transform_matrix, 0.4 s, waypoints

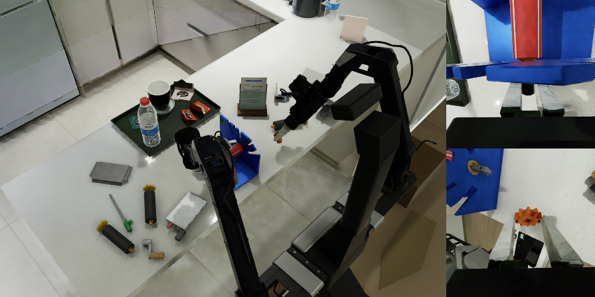R 356 -180 70, 30 52 -80, 22 -85 -47, 39. L 425 90 71, 23 -51 -83, -95 6 -30, 17. Camera -235 649 1148, 48 -45 -75, -69 -73 0
right matrix: 0.930 0.216 0.296 0.356 0.032 -0.853 0.520 -0.180 0.365 -0.475 -0.801 0.070; gripper: 0.039
left matrix: -0.203 -0.953 0.227 0.425 -0.856 0.060 -0.513 0.090 0.476 -0.298 -0.828 0.071; gripper: 0.017

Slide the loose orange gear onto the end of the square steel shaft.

right matrix: 0.720 0.604 0.342 0.374 0.262 -0.693 0.672 -0.162 0.642 -0.394 -0.657 0.071; gripper: 0.027
left matrix: -0.204 -0.952 0.227 0.425 -0.856 0.061 -0.514 0.091 0.475 -0.299 -0.827 0.071; gripper: 0.003
